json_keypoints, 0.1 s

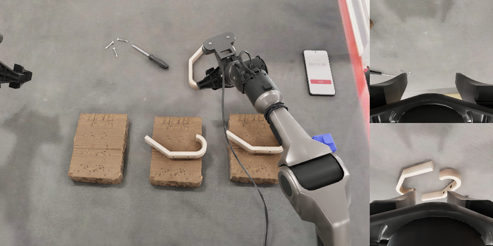R 574 -107 99, 53 15 -83, -43 89 -11, 49. L 526 418 162, 55 -18 -81, 30 95 -1, 85. Camera 15 -15 868, 47 0 -88, 1 -100 0
{"right": {"points": [509.7, -125.7, 198.6, 588.5, -138.0, 102.6, 558.8, -76.5, 95.0]}, "left": {"points": [460.0, 440.4, 259.6, 542.0, 468.7, 161.3, 510.1, 368.2, 162.4]}}

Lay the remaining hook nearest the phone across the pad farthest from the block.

{"right": {"points": [550.6, -142.4, 221.9, 646.1, -163.9, 144.5, 633.5, -96.1, 140.8]}, "left": {"points": [460.0, 440.4, 259.7, 541.9, 468.8, 161.3, 509.9, 368.0, 162.4]}}
